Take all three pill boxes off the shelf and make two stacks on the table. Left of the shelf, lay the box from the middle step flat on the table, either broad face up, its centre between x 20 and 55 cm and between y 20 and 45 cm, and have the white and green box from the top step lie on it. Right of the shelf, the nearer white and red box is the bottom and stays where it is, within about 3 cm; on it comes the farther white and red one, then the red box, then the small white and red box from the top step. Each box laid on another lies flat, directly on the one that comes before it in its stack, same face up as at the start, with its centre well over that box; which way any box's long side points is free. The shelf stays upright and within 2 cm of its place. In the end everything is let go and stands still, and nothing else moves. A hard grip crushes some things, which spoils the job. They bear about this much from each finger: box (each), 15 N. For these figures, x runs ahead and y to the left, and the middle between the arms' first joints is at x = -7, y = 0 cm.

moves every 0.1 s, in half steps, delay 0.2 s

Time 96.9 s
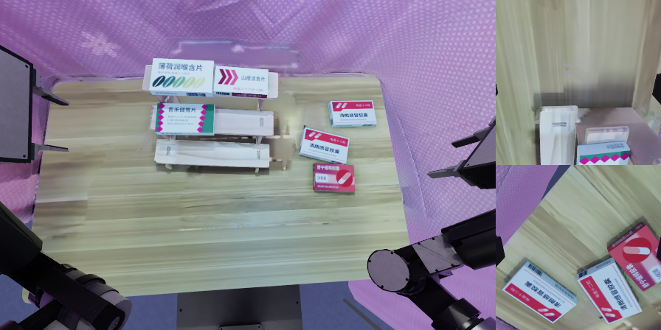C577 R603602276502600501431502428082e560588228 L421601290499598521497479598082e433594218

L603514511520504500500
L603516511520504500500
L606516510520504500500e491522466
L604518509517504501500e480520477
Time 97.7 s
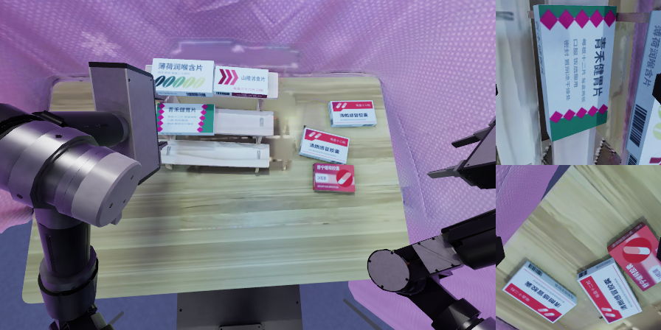C577 R603602276502600501431502428082e560588228 L463605296500588548501452588082e434601205

L509508504
L500504503
hold
L497502500
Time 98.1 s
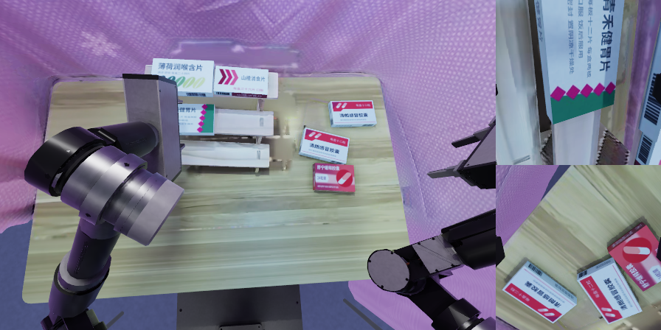C577 R603602276502600501431502428082e560588228 L468607295500588548501452588082e431602206

L497502500
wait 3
L498512506
L497522513
L495542524e450504522
L493556532498498499500e434504530
L487552533
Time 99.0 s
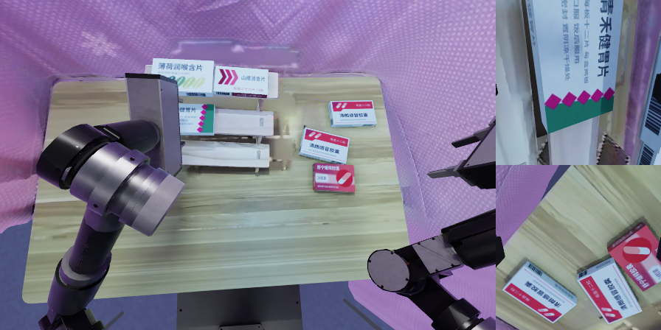C577 R603602276502600501431502428082e560588228 L468613298501588548501452588082e428603207

L495546526
L498538519e461496521
L498532516e457494527
L495526516
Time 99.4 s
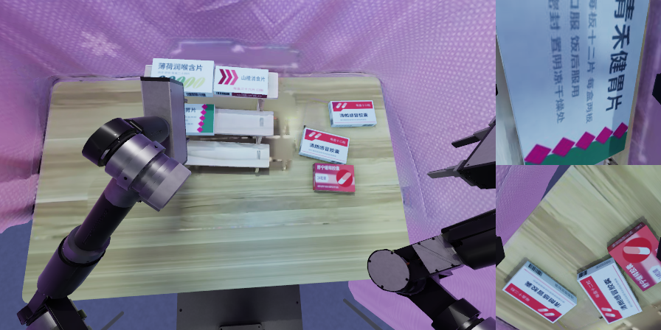C577 R603602276502600501431502428082e560588228 L467623304501588547500453588082e419603210

L497524513
L500510497484500501495e493482535
L499494482472500501495e502468557
L499480482462500501500
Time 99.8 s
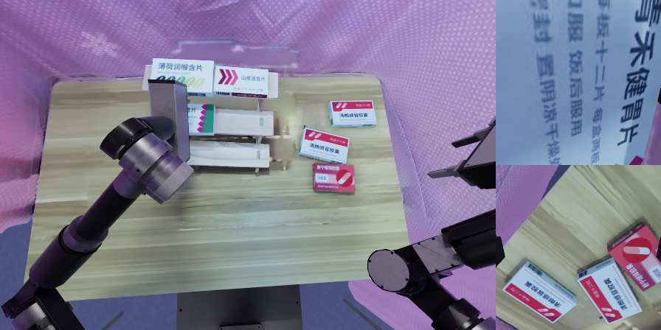C577 R603602276502600501431502428082e560588228 L467627305501590543501457590080e416601215

L500478480452500501500
L503478490463500499500
L504484495474498498500e496458555
L501492498486500499490e481474538
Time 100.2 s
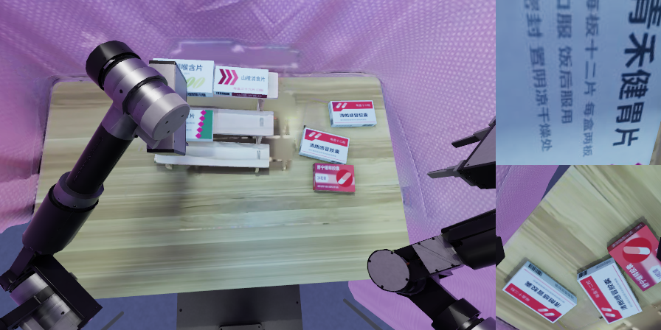C577 R603602276502600501431502428082e560588228 L466623301500599515501485599078e419593227

L494494508499500502490
hold
hold
hold
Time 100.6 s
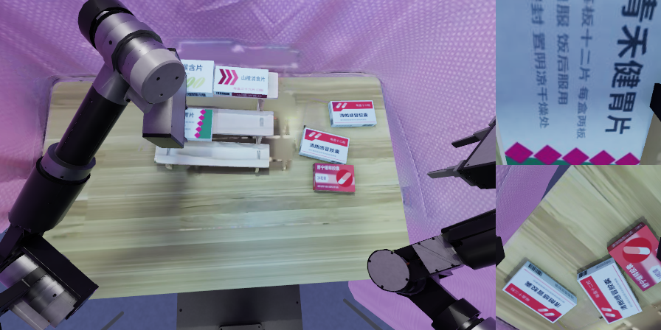C577 R603602276502600501431502428082e560588228 L466622301500600509500491600070e419589232

hold
L498490499
L498480499
L501464496
L500454493e479480527
L502462494e471478531
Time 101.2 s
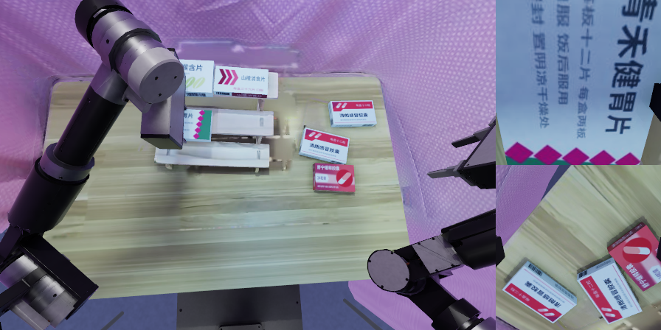C577 R603602276502600501431502428082e560588228 L466619299499600508501492600070e418588233

L495472496
L498486499
L500496500
hold
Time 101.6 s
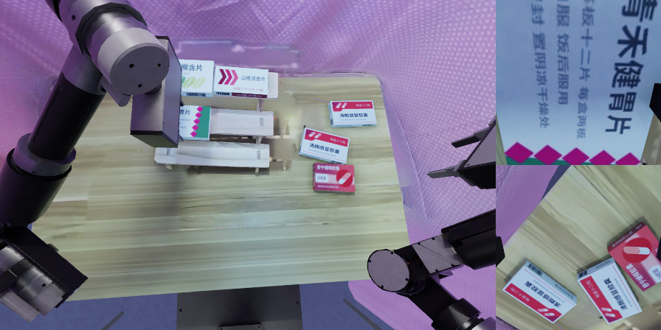C577 R603602276502600501431502428082e560588228 L466613298500600508501492600070e416586237

hold
L490502493500496500500
L482506484500492500500
L460508490500482500500
L441510495500474500500e460514490
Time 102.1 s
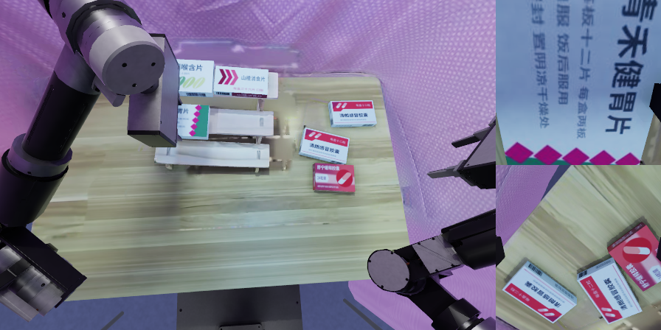C577 R603602276502600501431502428082e560588228 L465613297500600509498491600070e414586236

L423514502500466500500e455516486
L411516505499462502500
L408516502499458502500
L408514502499458502500
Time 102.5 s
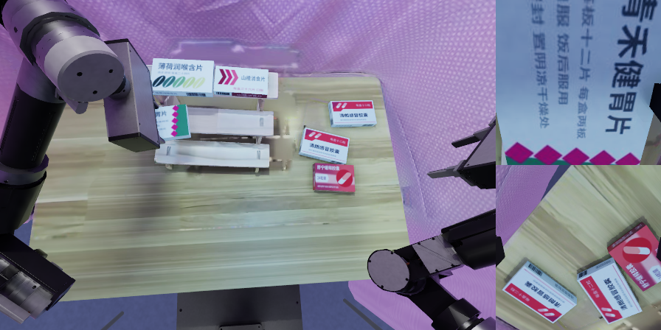C577 R603602276502600501431502428082e560588228 L450616297498600508474492596070e408590232

L409514504499460502500e504522468
L411516505500460500500e520522467
L424526504498462499500
L426532509500464500500
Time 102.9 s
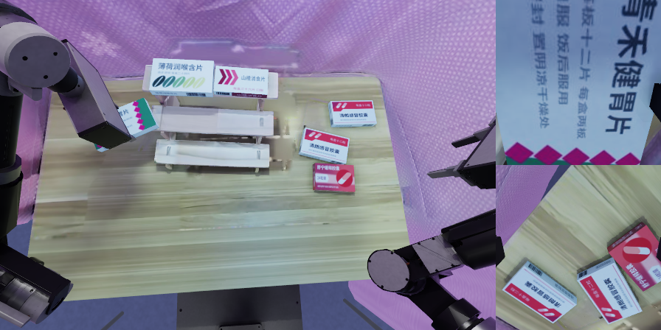C577 R603602276502600501431502428082e560588228 L430618298494600507446491584070e405594227

L445556519500474500500e513514477
L463578525499484502500e525514477
L490586523497492500500
L498584526
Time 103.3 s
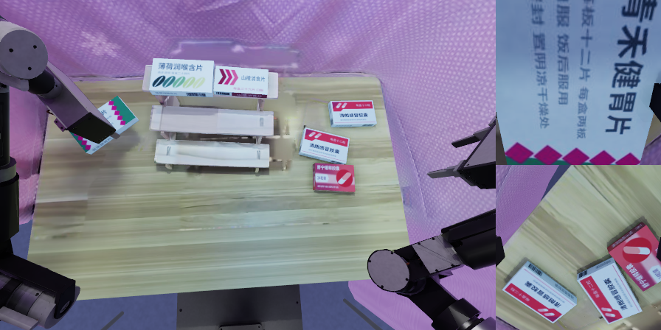C577 R603602276502600501431502428082e560588228 L418630302493600506430491571070e406597223

L501564518
L500544510e519504492
L499534504e521504489
L504532498
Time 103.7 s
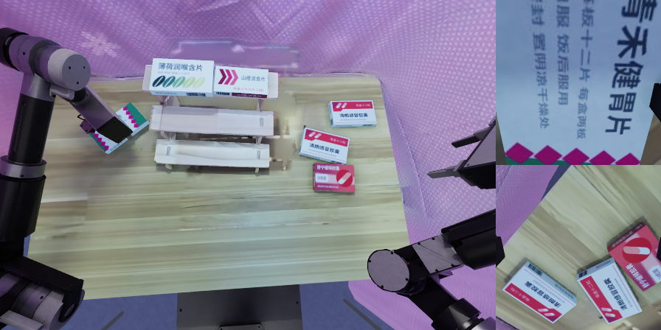C577 R603602276502600501431502428082e560588228 L418643307492600505430491571070e408598221

L500520497
L498510499
L500504500500500500512
L500502500500500500512
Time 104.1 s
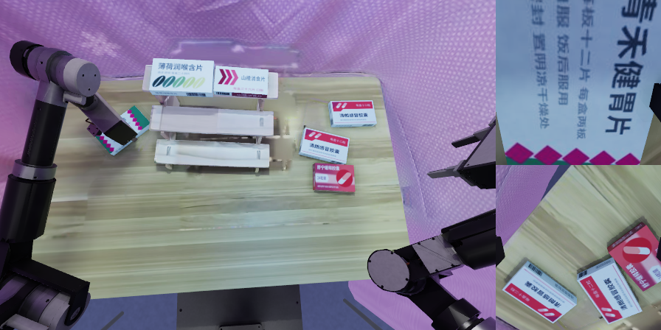C577 R603602276502600501431502428082e560588228 L418648307493600505430491571070e410599220

hold
hold
hold
hold
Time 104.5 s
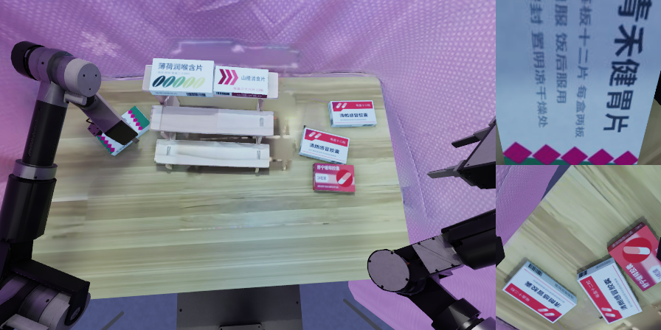C577 R603602276502600501431502428082e560588228 L418648307493600505430491571081e410598220

L500484500
L500466503
L508438506501504498500
L517416508501508498500
L535408517500518500500
L552410524498530499500
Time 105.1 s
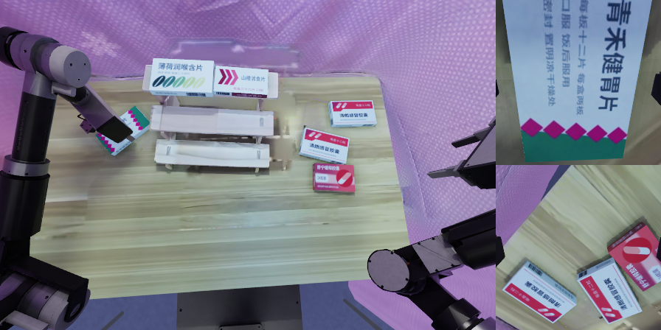C577 R603602276502600501431502428082e560588228 L419637306493600504431492572081e411596224

L561416529500536497500
L565424530498538496500
L568428529497538498500
L570426531498538499500e501440561
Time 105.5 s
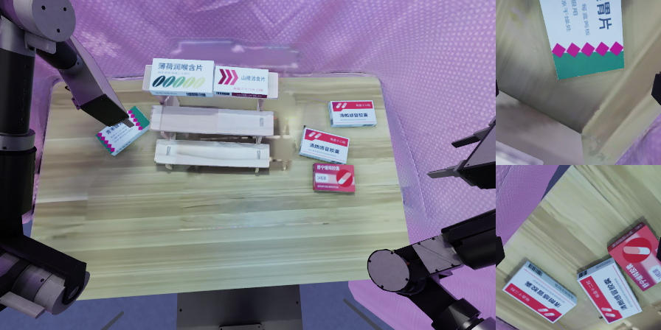C577 R603602276502600501431502428082e560588228 L431620311496600504452495587081e414587234

L570428531498540499500e495436562
L561428532498540499500
L573434530497538498500
L581438529497536498500
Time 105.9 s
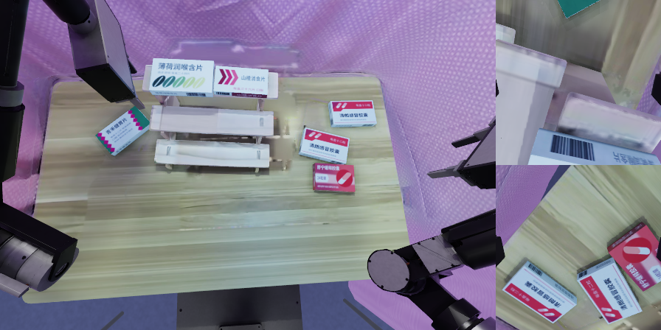C577 R603602276502600501431502428082e560588228 L446606317498600502479498598081e417575246

L581458522498530499500e518432542
L581478516500522500500e513442533
L557496508500512500500
L540506500
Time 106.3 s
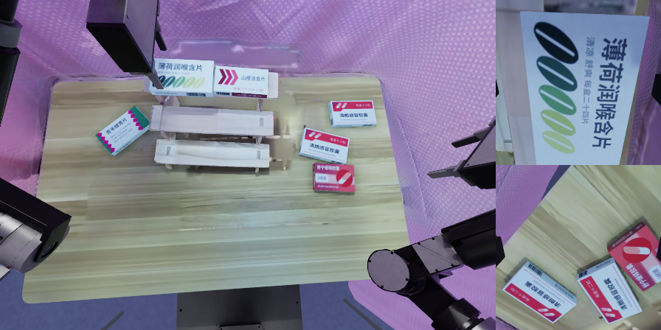C577 R603602276502600501431502428082e560588228 L463597322500600501502499600081e421563253

L521506499
L506500499e492492507
Le487492507
L496500502
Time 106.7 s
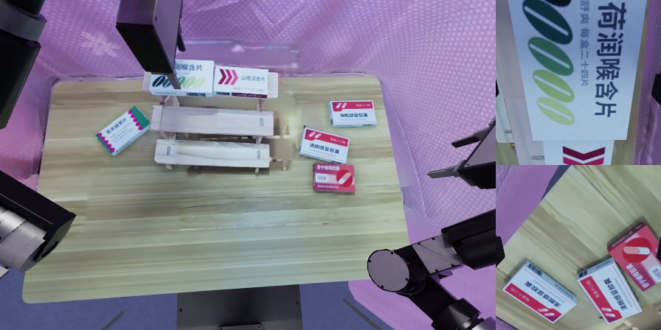C577 R603602276502600501431502428082e560588228 L468598322501600500504500600081e423559255

hold
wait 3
L497512500
L497526500500498500500
L497536500499496502500
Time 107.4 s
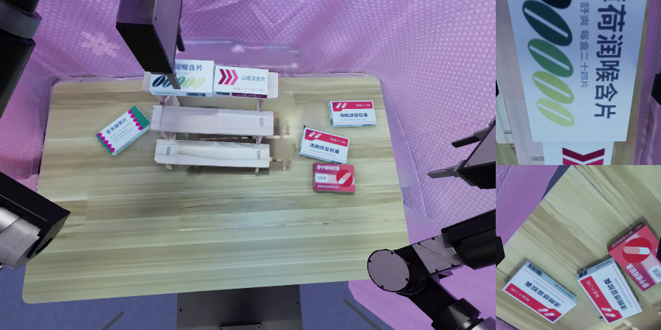C577 R603602276502600501431502428082e560588228 L468598322500600501504499600081e422559255

L498542499e475506503
L498536499e468502506
L493528502
L497514500502500501493
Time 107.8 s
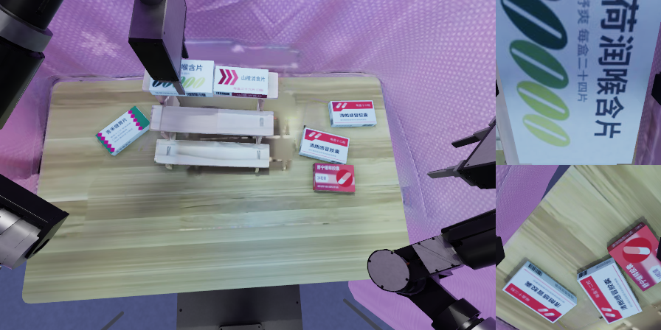C577 R603602276502600501431502428082e560588228 L468606322500600500502500600081e419560255

L500504500500500500493
hold
hold
hold
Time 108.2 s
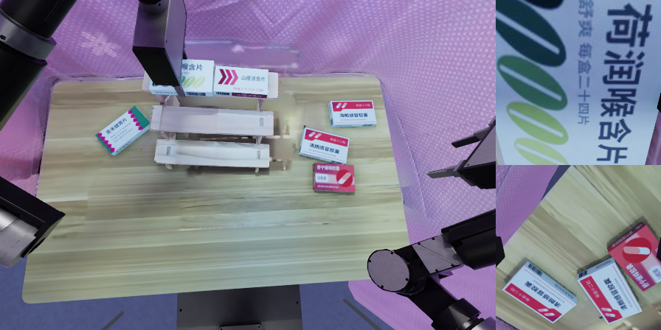C577 R603602276502600501431502428082e560588228 L467608322500600500502500600076e418561255

hold
L500488500
L500476500
L500462500e485474516
L499452502e481466521
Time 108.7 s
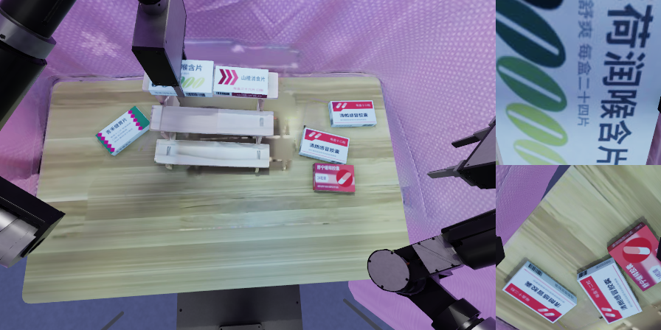C577 R603602276502600501431502428082e560588228 L467606322499600500502500600075e417560256

L496460505
L500472503
L500486500
L500496500e492494504
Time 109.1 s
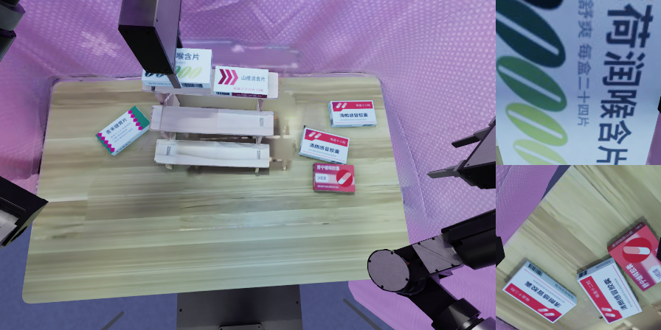C577 R603602276502600501431502428082e560588228 L467599322499600500502500600075e416555258

Le492496504
hold
hold
hold
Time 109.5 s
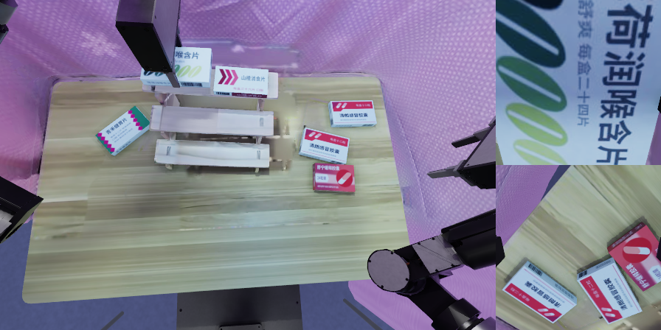C577 R603602276502600501431502428082e560588228 L467598322500600500502500600075e415555259

L488502499500498500500
L475504496500496500500
L454502490500486500500
L438502485500478500500
L422504480500472500500e441534485
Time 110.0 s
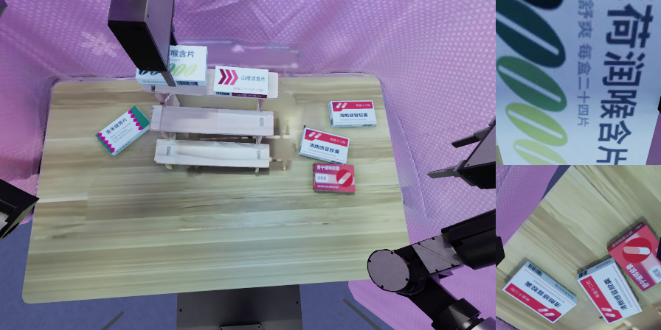C577 R603602276502600501431502428082e560588228 L462597321500600500497500600075e411557258

L415504476499466502500e443540479
L412504473499462502500
L415504473500460500500
L416514471500460500500e489560459
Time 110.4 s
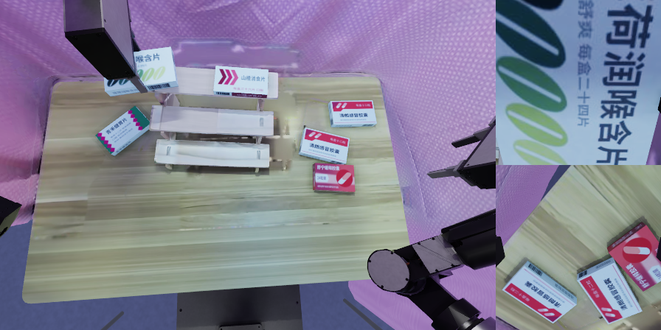C577 R603602276502600501431502428082e560588228 L446597317499600500473500596075e402565254

L417522470500460500500e506566452
L430548469498464499500
L435566476500468500500
L447590480499474502500e513566440
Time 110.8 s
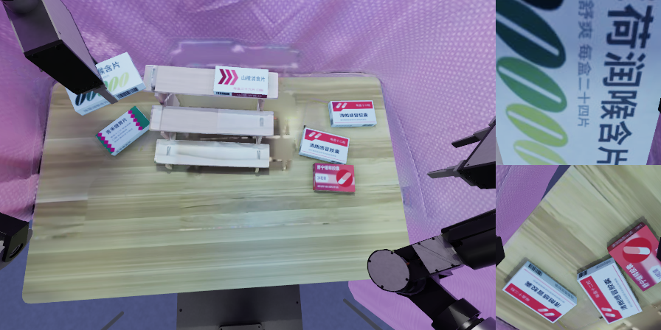C577 R603602276502600501431502428082e560588228 L429602311499600500446499584075e399577245

L459604481499480502500e533566434
L481616483497486498500
L484618488498492499500
L489600491e530536455
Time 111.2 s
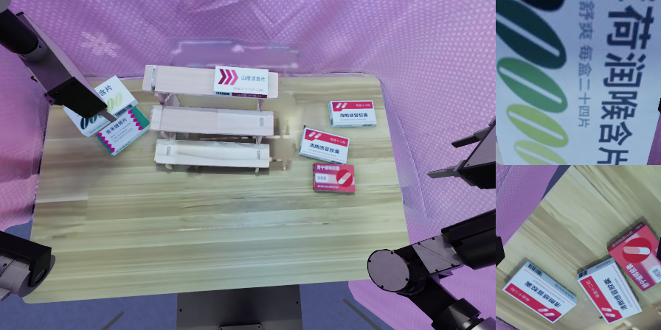C577 R603602276502600501431502428082e560588228 L420622308499600500433499574075e401589234

L496584492e544528463
L506558495
L501538496
L501520498
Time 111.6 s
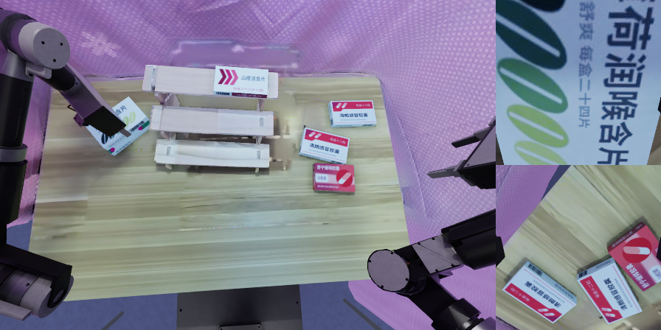C577 R603602276502600501431502428082e560588228 L419640307498600499432499573075e404595226

L501510498e522504494
L500506500500500500507e524502495
L504504498500498497507
hold
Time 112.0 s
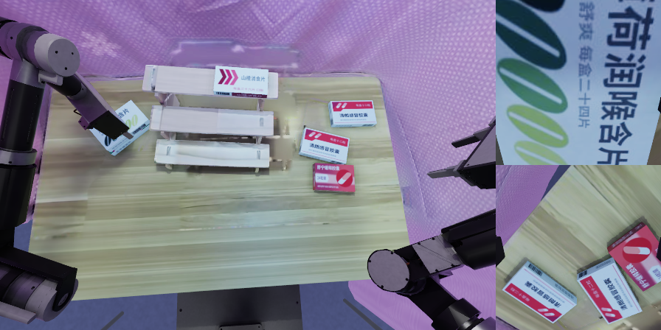C577 R603602276502600501431502428082e560588228 L419643307498600500432499573079e406596225

hold
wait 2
R496506509500496500500 L500484503
R492514517500492500500 L500466503
R486526535499482502500e534520496 L501440498
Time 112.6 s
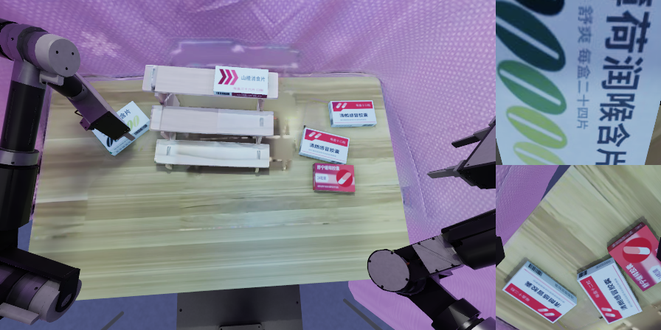C577 R603603277502600501431502427082e561589228 L418643306499600499432500573081e407595225

R481534551499474502500e545524497 L501418498
R481542564498468499500 L502412491
R471546574498464499500 L502414481e526488515
R467550576497464500500e529504512 L503438482e525492507
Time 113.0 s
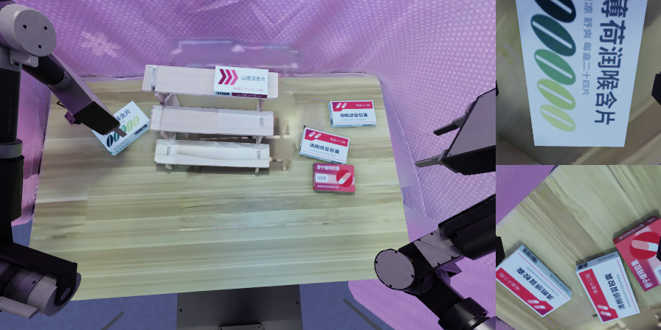C577 R599610287501600501445501416082e566591228 L418628305499600498432500573081e409593228

R467552576499462502500e538506516 L507462485
R476554575498462499500 L502482491
R471554574497464500500 L501496498
R469554574499464502500
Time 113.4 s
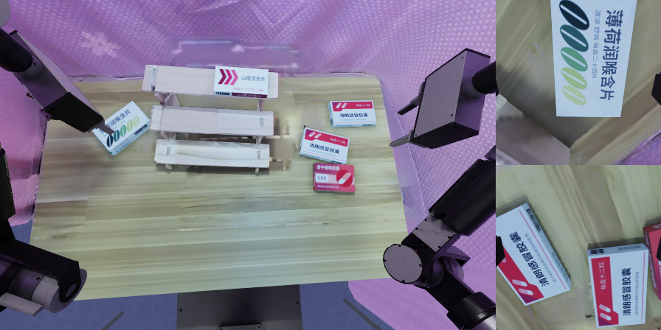C577 R593621303501600500471500404082e570591231 L419618302499600499432500573081e411592230

R470554573499464502500e531488531
R475552562497468500500e533488530
R484548553498474499500
R488536536500484500500
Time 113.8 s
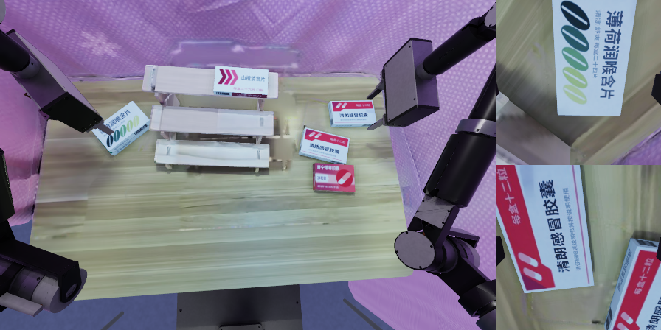C577 R586633318500600499497499400082e574588236 L419618302499600499432500573081e411592230

R493526520500490500500
R497514508
hold
hold
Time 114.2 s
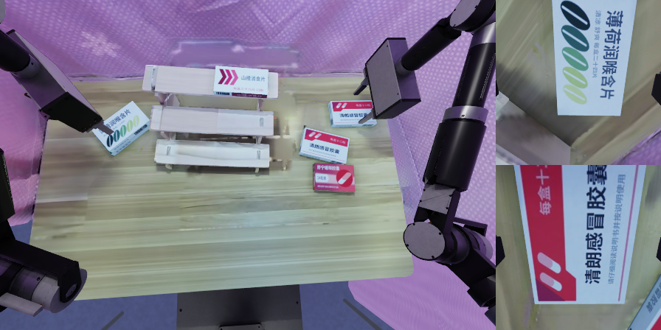C577 R584639323500600499505499400082e576587239 L419618302499600499432500573081e411592230

hold
R501512498
R502524497
R501532498500502500500
R500540497
